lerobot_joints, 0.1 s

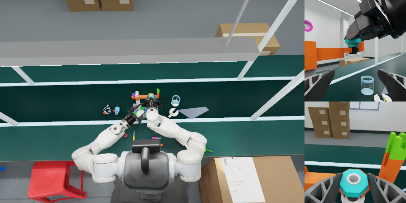R joints -52 -65 29 -107 62 22 -68, 542 -25 270, 94 3 -33, 5 -100 2, 40. L joints 66 -44 -29 -86 -49 -34 -12, 478 43 208, 63 -76 15, -77 -64 0, 69. Camera -152 -30 1395, 50 0 -86, -2 -100 -1
{"right_j1.pos": -51.7, "right_j2.pos": -65.2, "right_j3.pos": 28.7, "right_j4.pos": -107.1, "right_j5.pos": 61.9, "right_j6.pos": 22.1, "right_j7.pos": -68.1, "right_grip.pos": 49, "left_j1.pos": 65.7, "left_j2.pos": -43.9, "left_j3.pos": -28.8, "left_j4.pos": -86.2, "left_j5.pos": -48.7, "left_j6.pos": -33.5, "left_j7.pos": -11.9, "left_grip.pos": 84}

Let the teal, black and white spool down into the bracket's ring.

{"right_j1.pos": -51.4, "right_j2.pos": -65.5, "right_j3.pos": 28.8, "right_j4.pos": -106.4, "right_j5.pos": 61.9, "right_j6.pos": 22.0, "right_j7.pos": -67.7, "right_grip.pos": 0, "left_j1.pos": 65.7, "left_j2.pos": -43.9, "left_j3.pos": -28.8, "left_j4.pos": -86.2, "left_j5.pos": -48.7, "left_j6.pos": -33.5, "left_j7.pos": -11.9, "left_grip.pos": 84}
